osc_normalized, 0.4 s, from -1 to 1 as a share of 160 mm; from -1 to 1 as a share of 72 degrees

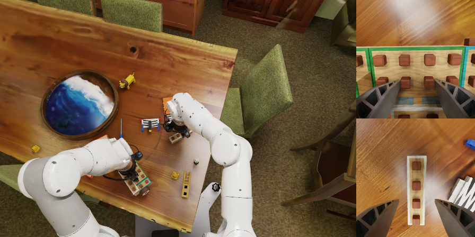R 523 -61 70, -1 0 -100, 88 47 0, 50. L 316 183 104, -1 -1 -100, -81 -58 1, 45. Camera 55 -39 1285, 41 -1 -91, -4 -100 -1

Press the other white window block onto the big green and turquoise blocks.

[-0.005, -0.002, -0.103, -0.009, -0.004, 0.001, -0.21, 0.029, -0.007, 0.022, -0.001, -0.006, 0.000, 0.20]
